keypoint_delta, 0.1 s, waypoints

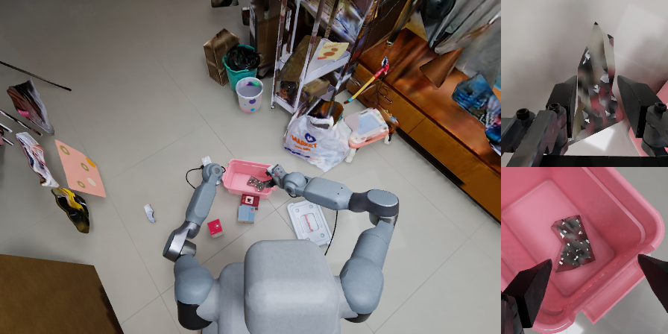R 82 1293 532, -33 84 43, 74 -6 67, 74. L -242 1348 567, -18 92 34, 89 1 45, 35. Camera 1492, -1 91 42, 100 1 0

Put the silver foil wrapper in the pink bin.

R559514389554501563529479510 L593420506513503484526504505
